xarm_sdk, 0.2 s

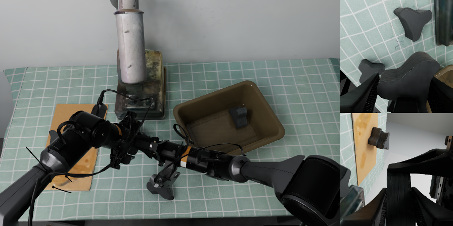R 244 105 177, 35 92 -17, -18 24 95, 33. L 246 120 171, 17 -21 -96, 93 -29 23, 60. Camera -7 6 853, 45 2 -89, -2 -100 -3
right.set_servo_cartesian([243.5, 105.1, 176.9, 100.0, 14.4, 161.5])
right.set_gripper_position(279)
left.set_servo_cartesian([246.4, 120.5, 170.9, 166.7, 8.2, 70.5])
left.set_gripper_position(512)

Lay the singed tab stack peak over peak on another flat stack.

right.set_servo_cartesian([244.2, 105.1, 178.0, 99.6, 14.6, 161.5])
right.set_gripper_position(238)
left.set_servo_cartesian([246.6, 120.4, 171.7, 167.0, 8.5, 70.9])
left.set_gripper_position(563)
